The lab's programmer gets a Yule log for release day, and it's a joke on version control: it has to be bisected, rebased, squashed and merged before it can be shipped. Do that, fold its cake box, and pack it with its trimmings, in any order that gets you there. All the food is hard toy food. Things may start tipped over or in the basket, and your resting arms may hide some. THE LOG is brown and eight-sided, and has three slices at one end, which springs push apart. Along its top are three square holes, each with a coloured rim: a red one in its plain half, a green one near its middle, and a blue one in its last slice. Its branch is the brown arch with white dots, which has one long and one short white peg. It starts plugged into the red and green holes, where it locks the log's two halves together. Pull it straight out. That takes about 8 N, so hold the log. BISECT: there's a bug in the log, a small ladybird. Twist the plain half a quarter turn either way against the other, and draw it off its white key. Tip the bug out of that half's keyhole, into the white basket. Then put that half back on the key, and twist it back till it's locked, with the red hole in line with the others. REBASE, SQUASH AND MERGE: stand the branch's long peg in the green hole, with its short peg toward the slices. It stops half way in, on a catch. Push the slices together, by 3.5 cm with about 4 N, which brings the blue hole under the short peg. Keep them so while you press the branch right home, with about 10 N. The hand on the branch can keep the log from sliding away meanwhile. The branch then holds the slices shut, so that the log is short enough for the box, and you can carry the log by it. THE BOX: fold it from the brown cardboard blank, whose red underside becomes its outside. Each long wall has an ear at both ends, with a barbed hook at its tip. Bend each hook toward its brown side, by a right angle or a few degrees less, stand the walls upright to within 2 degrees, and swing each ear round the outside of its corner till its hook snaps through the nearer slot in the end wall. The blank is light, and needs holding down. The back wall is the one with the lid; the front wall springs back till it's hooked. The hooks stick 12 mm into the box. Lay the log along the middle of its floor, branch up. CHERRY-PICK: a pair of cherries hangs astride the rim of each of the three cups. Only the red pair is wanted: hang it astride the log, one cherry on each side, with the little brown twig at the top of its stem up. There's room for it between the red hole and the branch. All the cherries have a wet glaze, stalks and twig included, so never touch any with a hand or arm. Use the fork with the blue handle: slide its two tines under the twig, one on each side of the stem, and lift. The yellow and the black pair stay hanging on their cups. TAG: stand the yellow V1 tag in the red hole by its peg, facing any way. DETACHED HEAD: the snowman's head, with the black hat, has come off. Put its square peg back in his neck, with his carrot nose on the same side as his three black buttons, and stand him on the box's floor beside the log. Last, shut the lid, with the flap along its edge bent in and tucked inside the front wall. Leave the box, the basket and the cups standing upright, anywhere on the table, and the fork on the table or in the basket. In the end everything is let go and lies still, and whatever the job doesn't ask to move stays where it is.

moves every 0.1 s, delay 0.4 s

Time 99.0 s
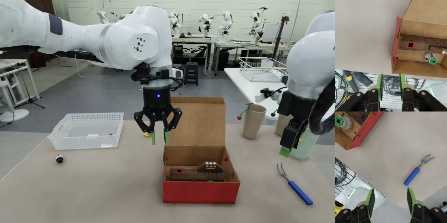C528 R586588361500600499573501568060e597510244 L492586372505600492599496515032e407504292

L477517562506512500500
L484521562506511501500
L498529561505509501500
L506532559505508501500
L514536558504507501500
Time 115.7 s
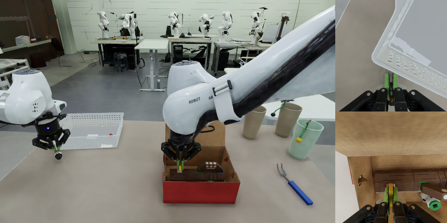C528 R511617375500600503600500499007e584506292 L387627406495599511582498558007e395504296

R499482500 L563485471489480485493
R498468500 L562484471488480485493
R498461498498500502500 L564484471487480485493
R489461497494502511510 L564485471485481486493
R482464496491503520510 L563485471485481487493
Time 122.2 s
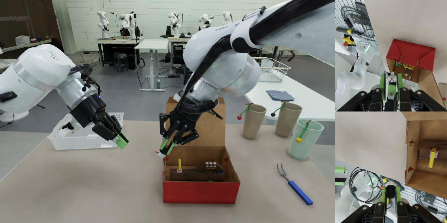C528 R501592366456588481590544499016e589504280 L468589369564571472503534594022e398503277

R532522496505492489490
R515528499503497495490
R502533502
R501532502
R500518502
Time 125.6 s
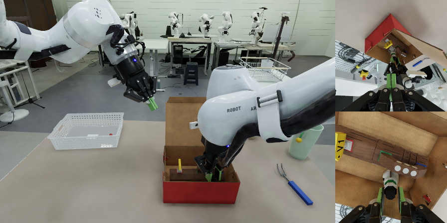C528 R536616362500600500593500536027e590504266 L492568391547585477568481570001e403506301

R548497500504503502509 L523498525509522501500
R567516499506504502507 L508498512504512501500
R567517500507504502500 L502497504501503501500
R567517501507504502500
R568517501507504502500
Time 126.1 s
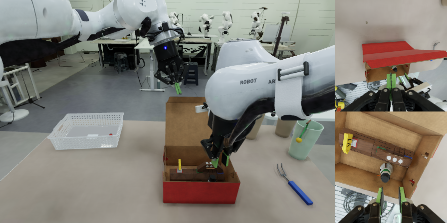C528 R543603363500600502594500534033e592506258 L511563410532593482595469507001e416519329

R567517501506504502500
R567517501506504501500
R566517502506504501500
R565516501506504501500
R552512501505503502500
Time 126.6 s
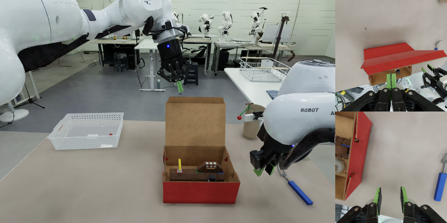C528 R578612363496599514597500525036e595511242 L512562412530594482595470500001e419524334

R540510501504502501500
R518505501
R506502500
R498499500
hold
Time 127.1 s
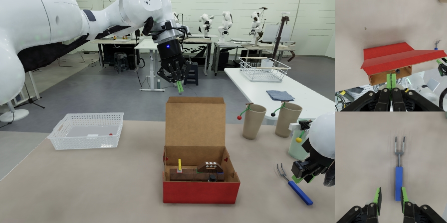C528 R609619364495597524598500518036e593512240 L512563412530594482595469500001e419524334

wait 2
R499511504500501501500 L501508500
R500522508500502501500 L502517500501500499500
R500530510 L502517497
R499528509 L500510493
R498518506 L499504490503499501500
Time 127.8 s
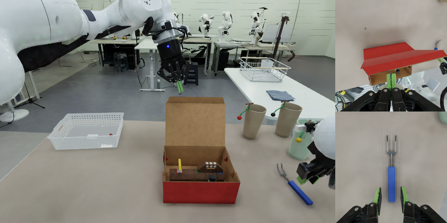C528 R612621364495597525598500517036e593511243 L512563412530594482595469500001e419523333

R499513504 L500507491507498501500
R500506503 L499509491511497500500
R500503502 L499510492513496500500
L498512494514495500500
L499513496514495501500
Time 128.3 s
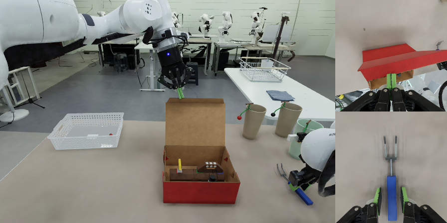C528 R612632368495597525599501516036e596506256 L513568410531594486595469500001e416519328

L499509498508497500500
L499503499
L499488503
L500477502
L501473500
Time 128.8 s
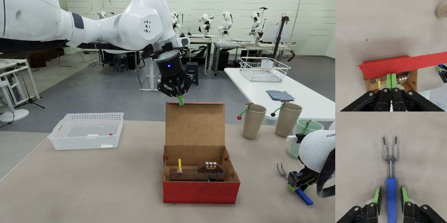C528 R612634368495597525599501516036e597505258 L513572407531595509595469499001e411509313

L500477500
R500500500500500500464 L501488500
R500500500500500500464 L501496501
R500500500500500500468 L501502501
R500500500500500500477 L501501502
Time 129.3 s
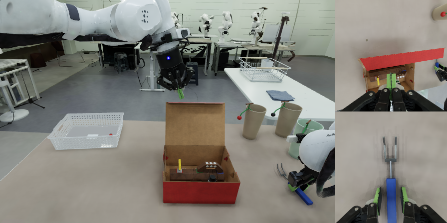C528 R612634368495597525599501516036e597505258 L512565407532594510595468499001e411509311

R500500500500500500484
R500500500500500500484
R500500500500500500484
hold
hold
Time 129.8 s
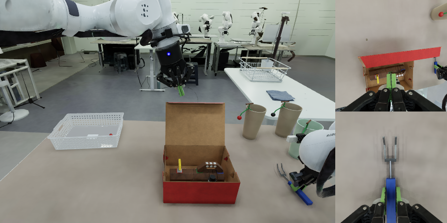C528 R612634368495597525599501516017e597505258 L512563407532594510595468499001e411509311

hold
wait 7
R500487500 L488508489505512498522
R500475500 L476516478510524495522
R499458503497500500490 L465522468512529492519
R500472501497500499490 L474516477509519494509
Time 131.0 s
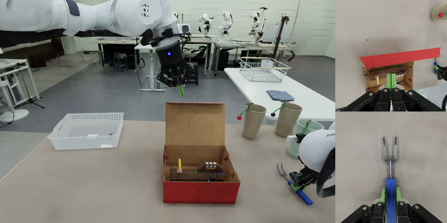C528 R612634368495597525599501516017e597506258 L512563407531594510595468499001e410509310

R500469506496500499490 L479516478508520494500
R501485503 L486512486507517496500
R497469521491499497490 L475516478509520494500
R498482517492499497490 L482511483509517496500
R494470532487498496490 L477516476510520494500
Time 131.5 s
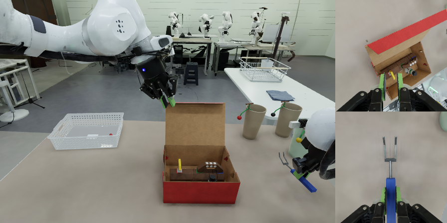C528 R611620370495597523599502517017e595508251 L502570397542590510584465459023e403504293

R500483516493499497490 L482512485509516496500
R495468529488498496490 L476516478511518493500
R498482516492499497490 L483511484511515495500
R495470531487499497490 L476517477512519493500
R499482518492499498490 L482511484510515496500
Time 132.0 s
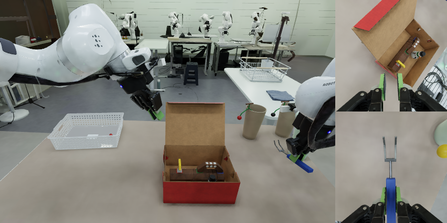C528 R609609380498599510598500519017e595505261 L492577387552585507561469427023e398503281

R496470529488499497490 L475516477513519493500
R498481518492499497490 L485510485510513496500
R494471529488498496490 L477516477512517492500
R498480519492499497490 L485510487510513496500
R496471527489499497490 L483511485508511495500
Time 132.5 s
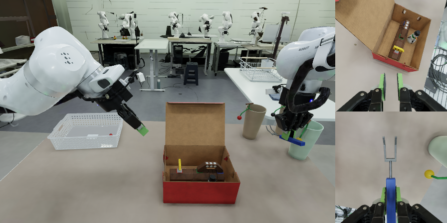C528 R606597392502600493597500523017e597504281 L481584378561579505532481407023e390504271

R499481517492499498490 L492505493506507498500
R496474524490499497490 L489507489506509496500
R498481518493499497490 L491505493505506498500
R496484520493499498490 L495503495
R496493521495500498490
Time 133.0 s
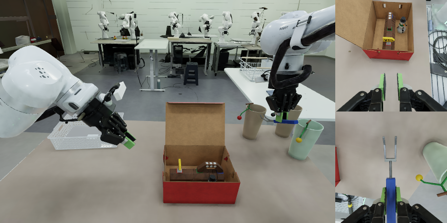C528 R603586404506597477597500526017e599507302 L473589370568573502507496400023e383506265

R497501523497500498490
R496507522
R499505510
R502499502
R503495498
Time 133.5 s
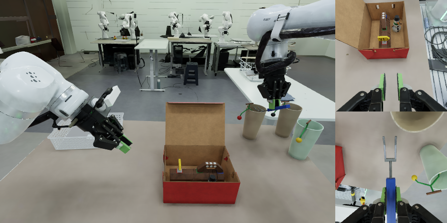C528 R600580415509594466596501528017e599516321 L471590367570571501500501400023e380507263

R502496498
R502498498
R502498499
R502498499
R502498499
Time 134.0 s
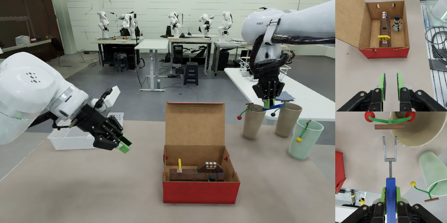C528 R599582419510593466596501529017e599520327 L471591368570571501501501400023e380507263

R502498499
R502498499
R502498499
hold
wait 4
R498504503500501501490
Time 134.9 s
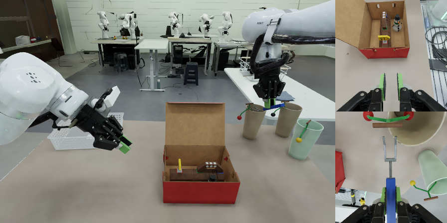C528 R599582419510593465596500528017e599521327 L471591368570571502501501400023e380507263

R496507506
R494507511501501501490
R495504513
R495500514
R495499514
R496498514
R497497511
R499492506
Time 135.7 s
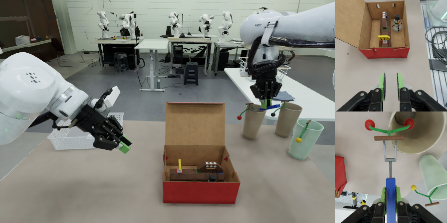C528 R598584423509594466596501527017e599523330 L471591368570571502501501400023e380507263

R500489502
R500485499
R501483498
R501479496
R502475495
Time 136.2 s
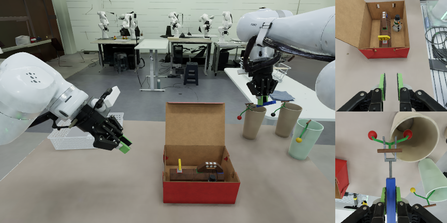C528 R596582427509594466596501527017e598529336 L471591368570571502501501400023e380507263

R502474492
R502476491500499500490
R501482485501496501490
R500486478501494501490
R498492468501491500490
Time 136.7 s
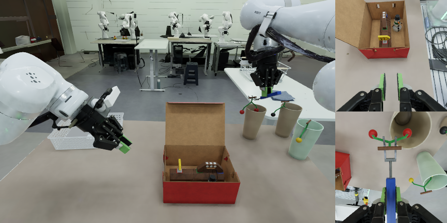C528 R597571425509594466596501527016e597529336 L471591368570571502501501400023e380507263

R497498465501489501490
R497502464502488501490
R499501464502489501490
R496500464502488501490
R492501466502487501490
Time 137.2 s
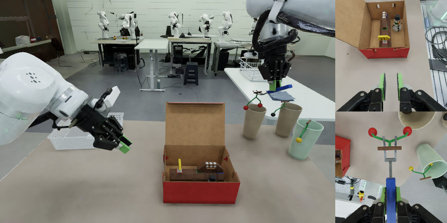C528 R597562414511594468593501537016e597519324 L471591368570571502501501400023e380507263

R488502468502486501490
R486503469501486501490
R480504472501485501490
R477505474501483500490
R473505476502483500490
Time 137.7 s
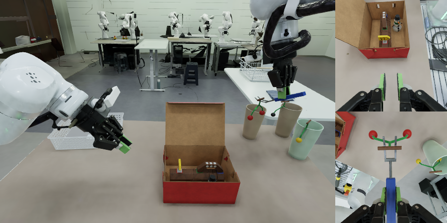C528 R594561396517595474582501557016e596506298 L471591368570571502501501400023e380507263

R473505477501483500490
R472505480501483500490
R471506481500483499490
R469506485500484499490
R469506488500484499490
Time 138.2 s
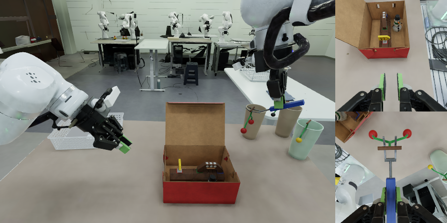C528 R583563381524595481561500579016e593503280 L471591368570571502501501400023e380507263

R469507495500485499490
R468507497500487498490
R466508502499488498490
R465508505499488499490
R466507509499489499490
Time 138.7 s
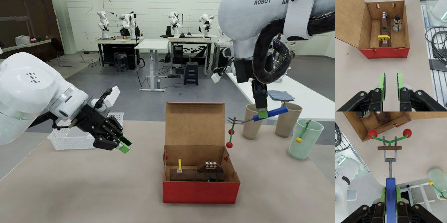C528 R567566373530595489534500594016e592504272 L471591368570571502501501400023e380507263

R466506509499489499490
R468510508499490498490
R471513508499491498490
R480515506500494498490
R485514505500496499490
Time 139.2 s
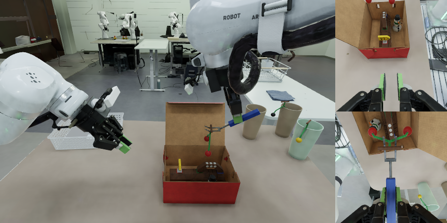C528 R549570373535594496513500599017e590504277 L471591368570571502501501400023e380507263

R492517503
R494520503500499499490
R497523502
R497523501
R499523501500500499490
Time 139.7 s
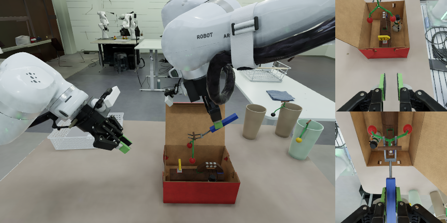C528 R538577376538592499500501600017e586504285 L471591368570571502501501400023e380507263

R499522501
R498513501
R498504501
R499498501
hold
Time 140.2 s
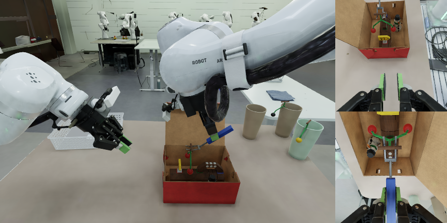C528 R537588376540591499500501600017e586505287 L471591368570571502501501400023e380507263

hold
hold
hold
hold
hold
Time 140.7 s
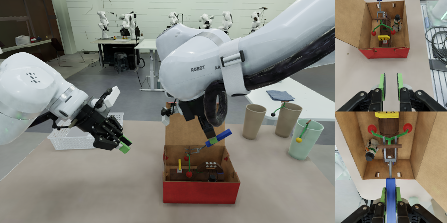C528 R537591376541591499500501600017e585505288 L471591368570571502501501400023e380507263

hold
hold
hold
hold
hold
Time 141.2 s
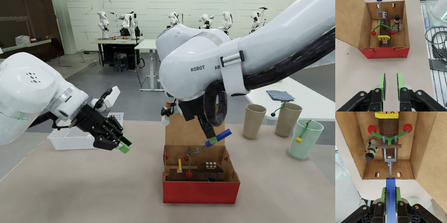C528 R536591376540591499500501600017e585505288 L471591368570571502501501400023e380507263

hold
hold
hold
hold
hold
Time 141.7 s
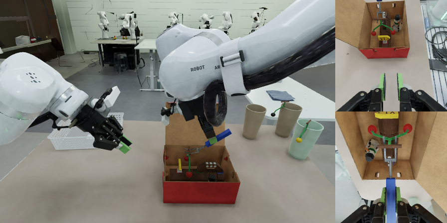C528 R536591376540591499500501600017e585505288 L471591368570571502501501400023e380507263

hold
hold
hold
hold
hold
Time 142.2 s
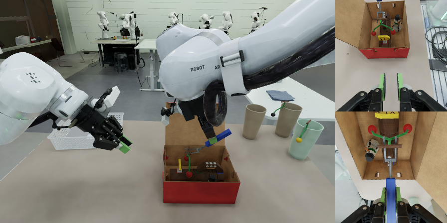C528 R536591376540591499500501600017e585505288 L471591368570571502501501400023e380507263

hold
hold
hold
hold
hold
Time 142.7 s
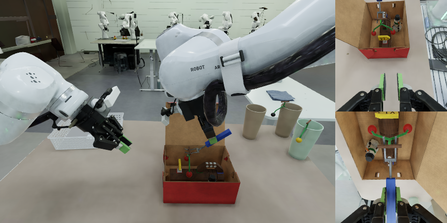C528 R536591376540591499500501600017e585505288 L471591368570571502501501400023e380507263

hold
hold
hold
hold
hold
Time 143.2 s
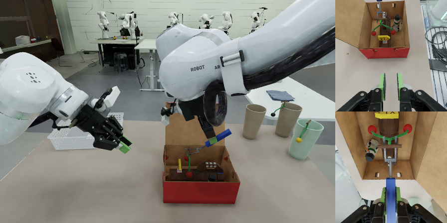C528 R536591376540591499500501600017e585505288 L471591368570571502501501400023e380507263

hold
hold
hold
hold
hold
hold
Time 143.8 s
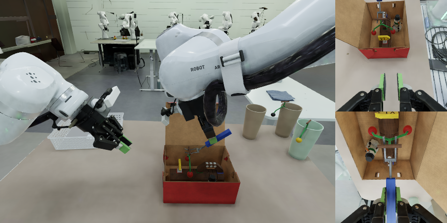C528 R536591376540591499500501600017e585505288 L471591368570571502501501400023e380507263

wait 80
R501505499
R501511498
R501516498500499499490
R500516498
R499515500501500499490
R499514501501500499490
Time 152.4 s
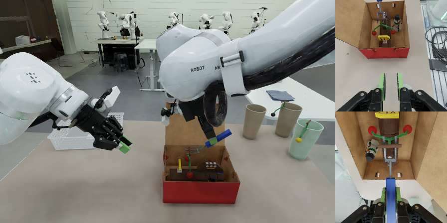C528 R537592376541591499500501600017e585505289 L471591367570571502501501400023e380507263

R500515501
R499515501501500498490
R499515500
R499515500
R500509501
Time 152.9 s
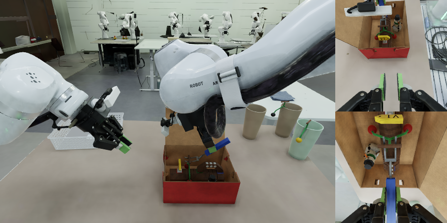C528 R537599375542591499499501600017e585505290 L471591367570571502501501400023e380507263

R501502501
R502494501500500492490
R504490500500500485490
R502488501500500483490
R502488502500500484490
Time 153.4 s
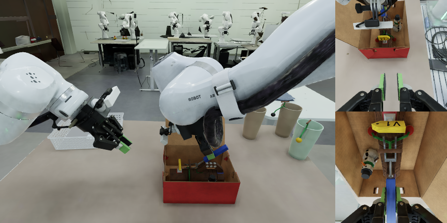C528 R536606375543590500499501600017e583506294 L471591367570571502501501400023e380507263

R505481502501500489490
R502476500501500494490
R505469500500500500490
R508465500500500502490
R509467501500501505490
